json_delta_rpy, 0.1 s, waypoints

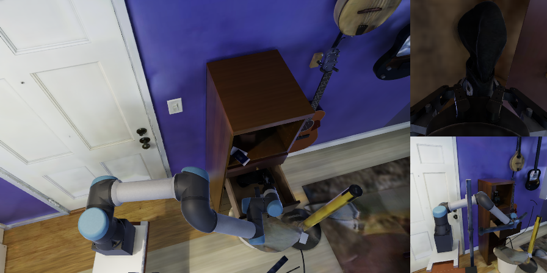R 811 318 -152, 6 76 -65, -17 65 74, 55. Camera 446 -258 1325, 1 51 -86, 100 -1 0

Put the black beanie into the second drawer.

{"arm": {"position": {"x": -0.9, "y": 6.2, "z": -7.9}, "rotation": {"roll": 4.9, "pitch": 1.1, "yaw": -0.3}, "grip": 0.19}}
